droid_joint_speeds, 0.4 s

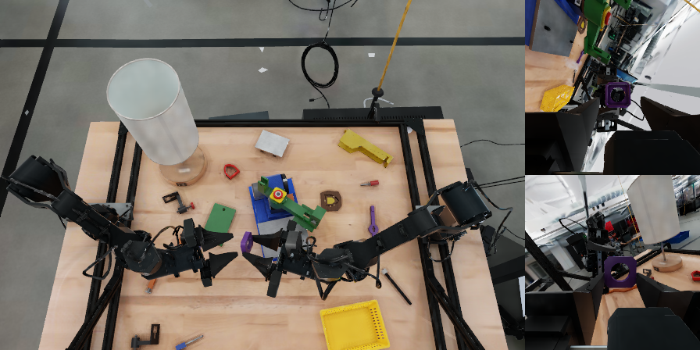R joints 23 111 57 53 39 26, -89 53 223, 29 96 -2, 87 -27 -40, 43. L joints -33 83 25 59 -48 -117, -89 98 231, 26 -97 0, 45 12 88, 56. Camera -271 15 1049, 40 1 -92, 1 -100 -1

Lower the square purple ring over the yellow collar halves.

[-0.03, -0.08, -0.02, -0.16, -0.04, 0.01, 1.00, 0.08, -0.53, -0.14, -0.62, 0.26, 0.47, 0.28]
